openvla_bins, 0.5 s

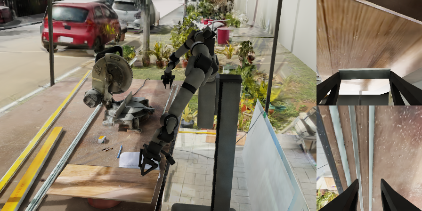R 75 -138 2491, 1 88 47, -99 -5 13, 29. L -67 268 1373, -49 85 19, 19 32 -93, 65. Camera 853, 0 -94 -34

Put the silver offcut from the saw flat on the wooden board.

128 128 128 128 128 128 85 125 137 127 128 128 128 70
